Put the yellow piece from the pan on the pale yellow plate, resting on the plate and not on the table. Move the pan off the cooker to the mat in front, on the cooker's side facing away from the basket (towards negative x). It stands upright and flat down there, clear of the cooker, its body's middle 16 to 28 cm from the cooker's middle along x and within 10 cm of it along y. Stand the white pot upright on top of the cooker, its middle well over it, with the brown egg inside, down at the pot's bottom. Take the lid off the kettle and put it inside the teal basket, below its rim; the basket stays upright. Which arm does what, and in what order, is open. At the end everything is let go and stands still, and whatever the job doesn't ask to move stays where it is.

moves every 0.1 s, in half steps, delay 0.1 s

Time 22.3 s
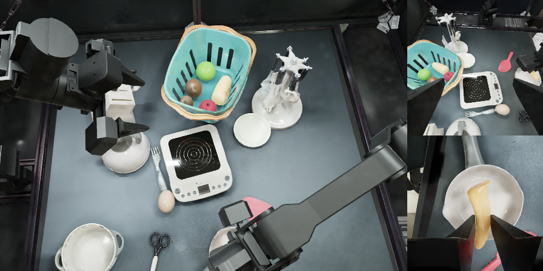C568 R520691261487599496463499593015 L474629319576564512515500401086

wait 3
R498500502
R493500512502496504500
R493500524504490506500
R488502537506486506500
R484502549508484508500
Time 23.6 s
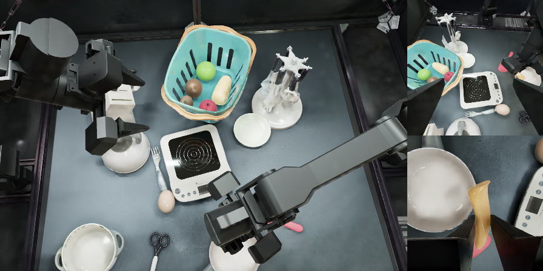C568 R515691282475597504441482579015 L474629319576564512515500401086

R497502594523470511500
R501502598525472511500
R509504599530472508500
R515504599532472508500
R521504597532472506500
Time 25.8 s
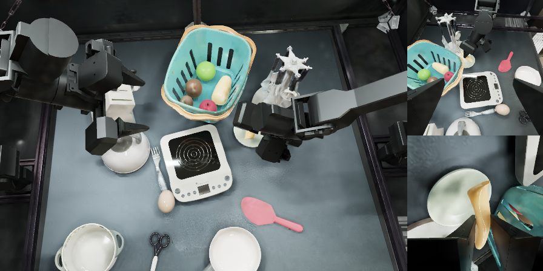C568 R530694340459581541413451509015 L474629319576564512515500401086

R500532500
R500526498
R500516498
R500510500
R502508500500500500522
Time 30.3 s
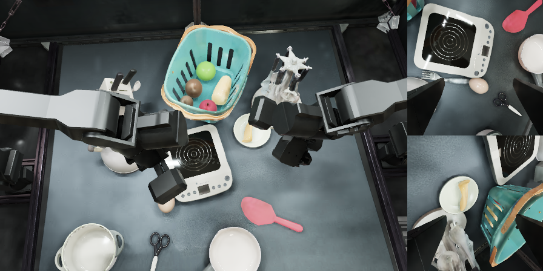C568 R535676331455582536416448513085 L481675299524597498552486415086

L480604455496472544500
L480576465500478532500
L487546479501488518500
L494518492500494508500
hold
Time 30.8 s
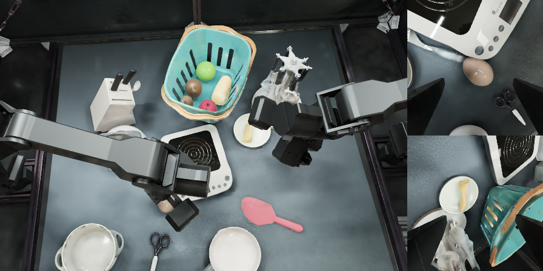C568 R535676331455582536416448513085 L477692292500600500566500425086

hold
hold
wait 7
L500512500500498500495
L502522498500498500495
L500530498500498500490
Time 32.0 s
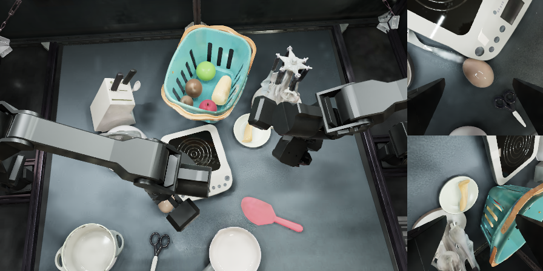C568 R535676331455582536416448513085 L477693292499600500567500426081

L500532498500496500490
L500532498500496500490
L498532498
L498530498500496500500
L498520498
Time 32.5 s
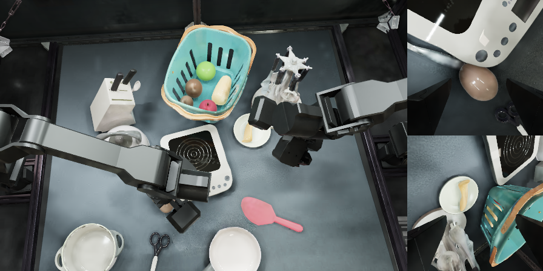C568 R535676331455582536416448513085 L477700292500600500569500428068

L500512500
L498508500
L498506500500502502495
L500502500500502500495
L500500498500500500490
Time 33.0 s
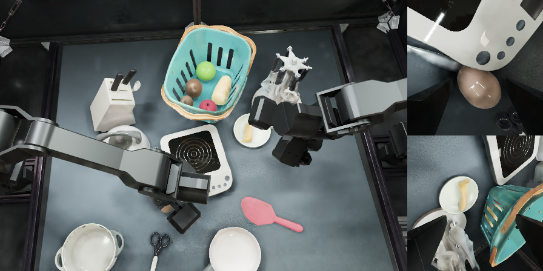C568 R535676331455582536416448513085 L477703291499600500570500429063

L498500500500500500490
L500500500500500500495
L500500500500500500490
L500500498500500500490
L500500500500500500490
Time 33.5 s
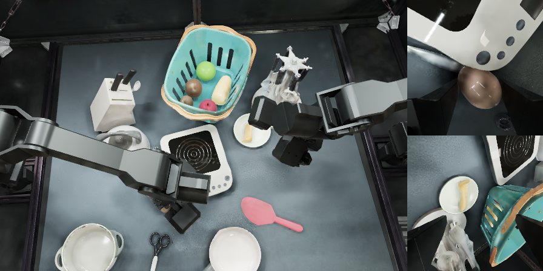C568 R535676331455582536416448513085 L477703291499600500570500429046

L500502500500500500490
L500500500500500500495
L500500500500500500490
L498502502500500502495
L500500500500500500495
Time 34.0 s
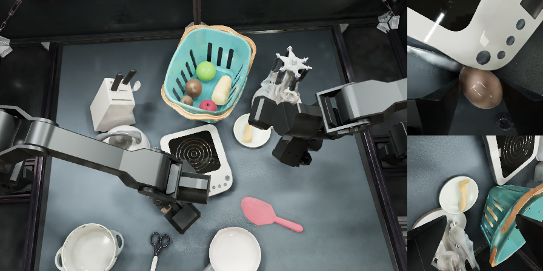C568 R535676331455582536416448513085 L477703291499600500570500429045

L500486498500500500495
L500476500500500500505
L502468500
L500470500
L500468500
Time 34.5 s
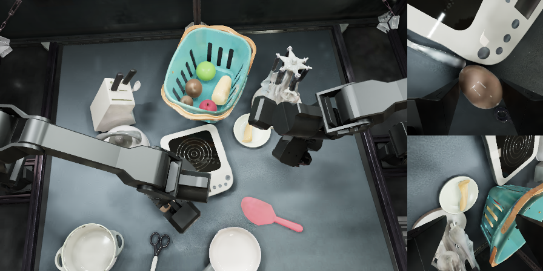C568 R535676331455582536416448513085 L477698291499600500570501429045

L500468500
L500476500
L498476498
L494474496
L494470494
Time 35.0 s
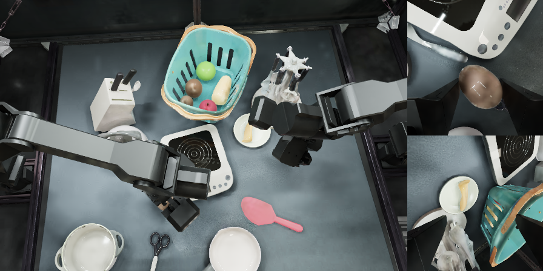C568 R535676331455582536416448513085 L476692291499600500570501428045

L494468496
L492468496
L492470496
L492470494
L494480494
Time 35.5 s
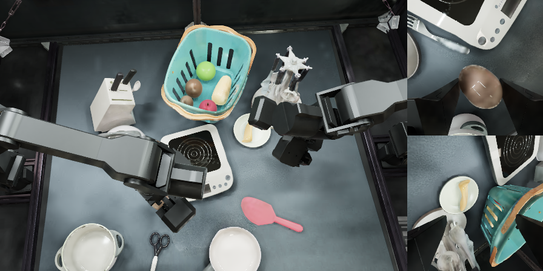C568 R535676331455582536416448513085 L475685290499600500570501428045

L498488498
L500496500
hold
hold
hold
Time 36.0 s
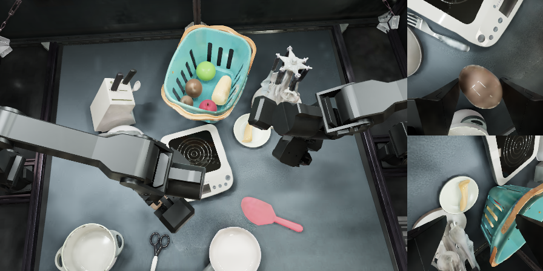C568 R535676331455582536416448513085 L474683290499600500570500428045

hold
L493500488
L470502456
L436506423
L405510403
L385514402498500500500
L376520416
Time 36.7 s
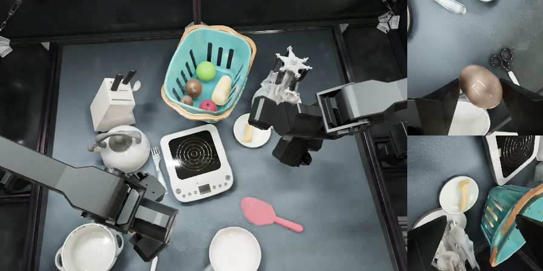C568 R535676331455582536416448513085 L457684272500600500569501428045

L381522436498498502500
L400520459
L437512479
L474506491
L494500498
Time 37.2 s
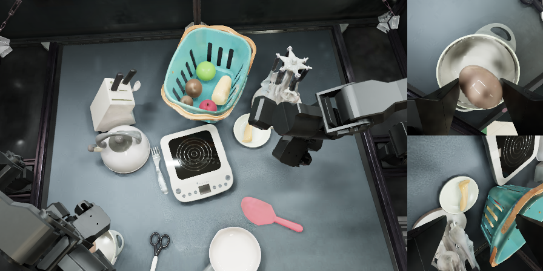C568 R535676331455582536416448513085 L437688263499600500570501429045

hold
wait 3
L500512500500510500490
L502524500500518500490
L500530500500524500490
L500520500500514500490
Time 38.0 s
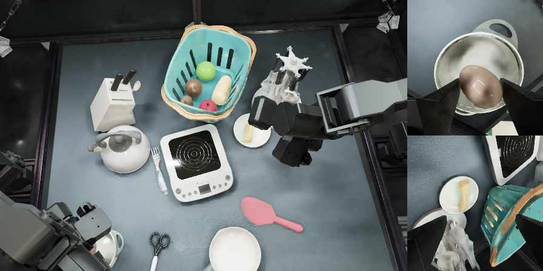C568 R535676331455582536416448513085 L437691263500600500563500422044

L500520500500514500490
L500526498502518500490
L500532500502522500490
L500522500500516500490
L498522500500516500490
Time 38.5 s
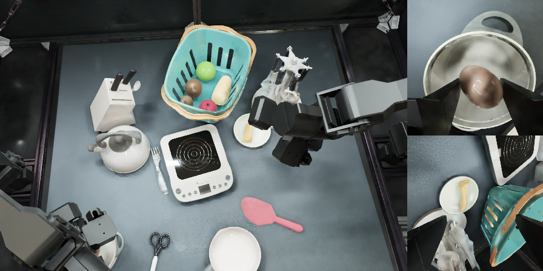C568 R535676331455582536416448513085 L437697263500600500551500414044

L500526500502518500490
L500530500502522500490
L500520500500516500490
L498512500500508500490
L500508500500504502490
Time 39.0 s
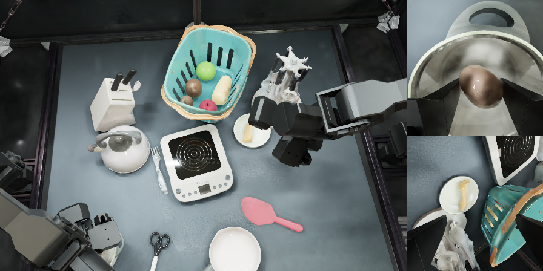C568 R535676331455582536416448513085 L437702263500600500539500408044

L498506500500504502518
L500502500500502500518
L500500500500500500514
hold
hold
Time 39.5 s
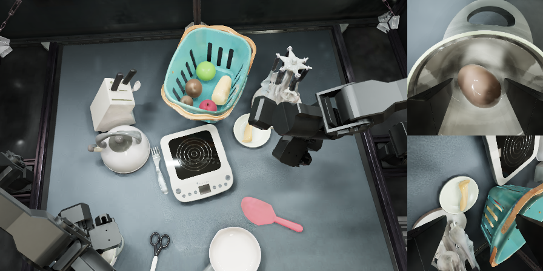C568 R535676331455582536416448513085 L437703263500600500538500408062

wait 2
L500488500502506500500
L500476502502514500500
L500468500502518498500
L498470500504518498500
L502478498502510498500
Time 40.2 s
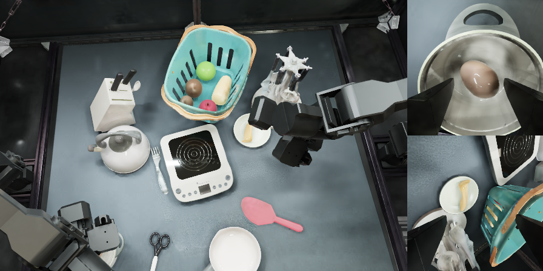C568 R535676331455582536416448513085 L437698263499600502528502404062

L502478500502512500500
L500474502502514500500
L500468500502518498500
L500468500504516498500
L502478498502512498500
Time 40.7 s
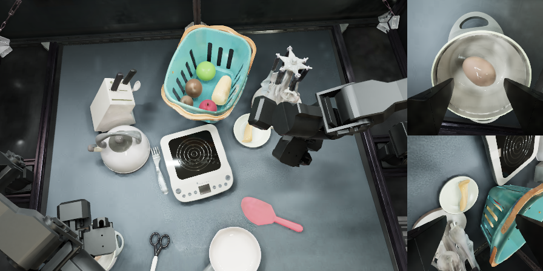C568 R535676331455582536416448513085 L437691263500600504517504402062

L496484492502516498467
L493486484504522500467
L491484480506524500481
L491482478504524498500
L491490482504524498500
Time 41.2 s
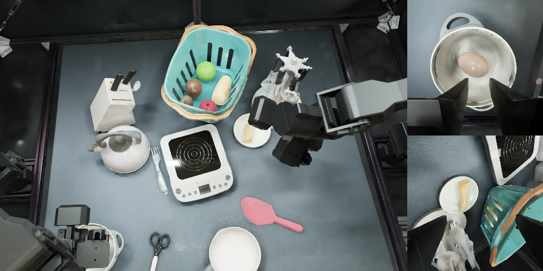C568 R535676331455582536416448513085 L435688260501600506502506400029

L493496482504524498500
L493500484504522500500
L493498486504518500500
L495498488502516498500
L495498488502514498500
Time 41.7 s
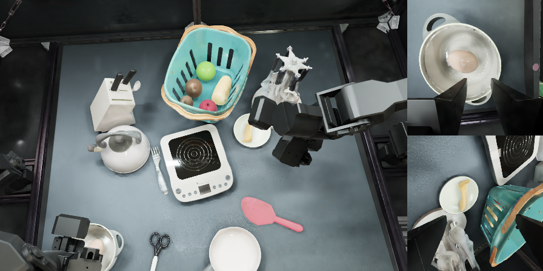C568 R535676331455582536416448513085 L433687255502600509482510402029

L497498488502514500500
L497498490502512500500
L499498490502512498500
L496500492502510500500
L498500494502508500500
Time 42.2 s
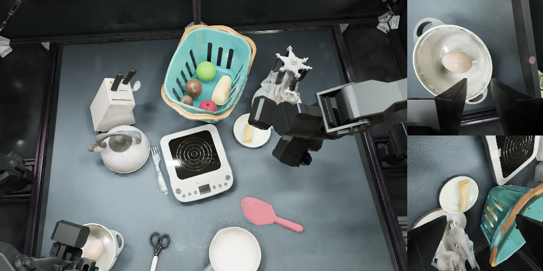C568 R535676331455582536416448513085 L432687253504599511472511405029

L498500494502508498500
L496500492502510498500
L496500492502510500500
L498498492502510500500
L498498492502510500500
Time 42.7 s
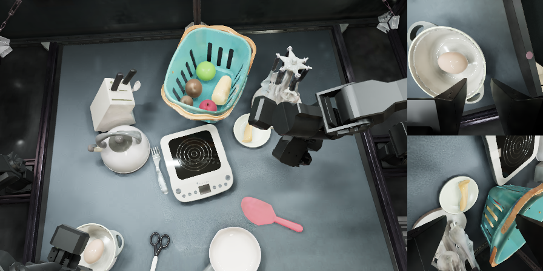C568 R535676331455582536416448513085 L431687251504599512465513407029

L497498490500510500500
L498500492500510500500
L496500492502510498500
L498500494502506498500
hold
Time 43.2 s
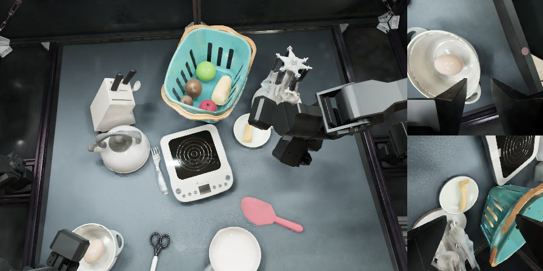C568 R535676331455582536416448513085 L430687249506599513457514411029

hold
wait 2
L502510502
L504522504
L504530504
L504530502
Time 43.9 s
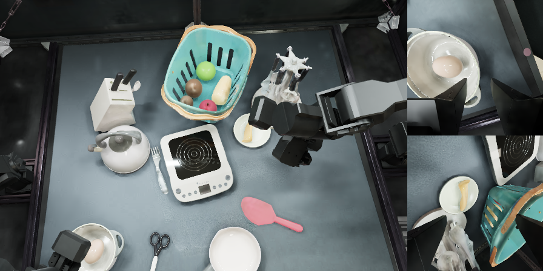C568 R535676331455582536416448513085 L431690249506599513458514411029

L504530502
L502520502
L502512504
L502506502
L500504502500498500470
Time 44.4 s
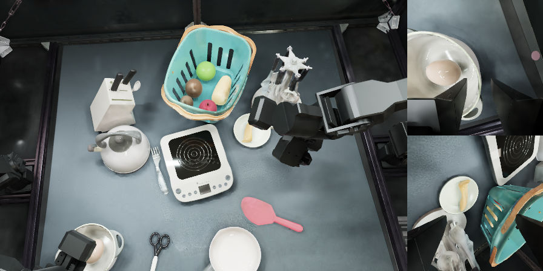C568 R535676331455582536416448513085 L431695250506599513457514411029

L502502500500498500470
L500500500500500500484
hold
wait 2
L500488500
L500478500
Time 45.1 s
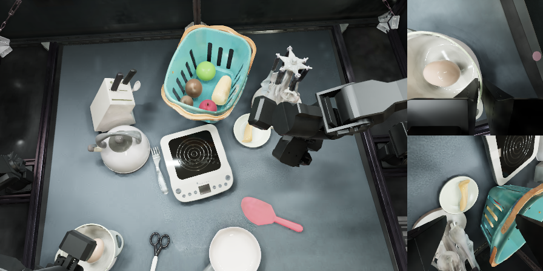C568 R535676331455582536416448513085 L431695250506599513458514411002

L500468500
L498480502
L502480502
L506476504
L506468508
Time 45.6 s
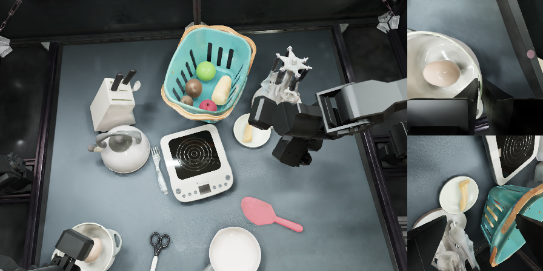C568 R535676331455582536416448513085 L432690250506599512458514410002

L504468508
L506472506
L504484502
L500494500
hold
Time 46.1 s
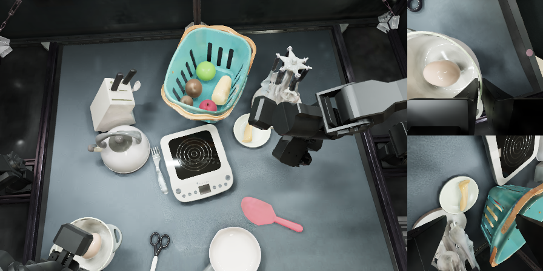C568 R535676331455582536416448513085 L433684252505599513458514410002

hold
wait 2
L506498502
L518500505500502500497
L533498512500504502497
L549498520500508500497
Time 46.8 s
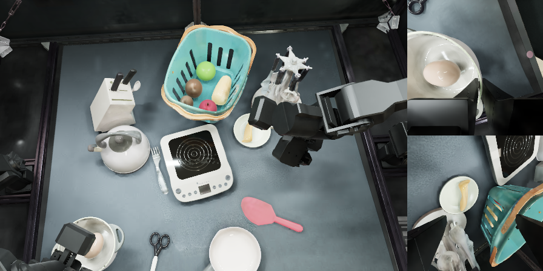C568 R535676331455582536416448513085 L435684252505599512457514411002

L563498529500510500497
L574498538500512500497
L584496548498512500497
L589498561498514500497
L592496573500516500497
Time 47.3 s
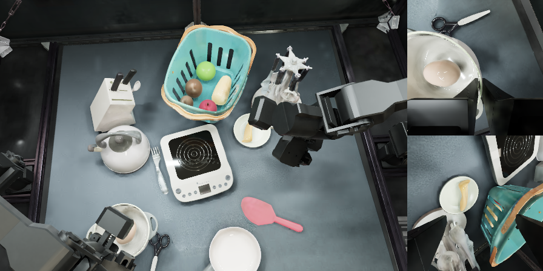C568 R535676331455582536416448513085 L455683263506599510448511415002

L592498585502516500497
L585500594502514500497
L577498600500516498497
L569498604502514498497
L559498603502514498497
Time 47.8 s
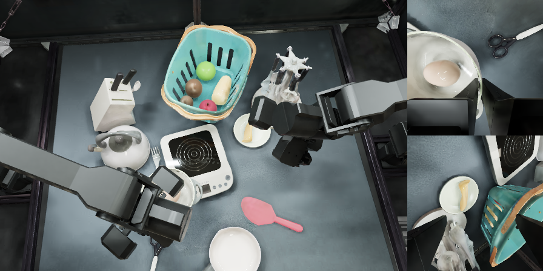C568 R535676331455582536416448513085 L475683286507599509437511423002

L549500599504512498497
L538500590502512498497
L528500576502510498497
L519500557502506498497
L510500533
